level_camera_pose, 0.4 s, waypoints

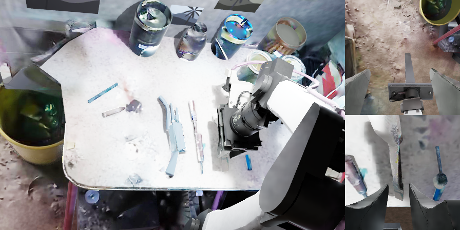R 329 694 248, -1 100 6, 100 0 6, 30. L -299 396 244, -6 89 46, 99 1 12, 87. Camera 711, 26 88 41, 96 -28 0
R582674312499600506600500506030 L425599311494589546599501512087

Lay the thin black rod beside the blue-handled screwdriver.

R580660314500600507600500502040
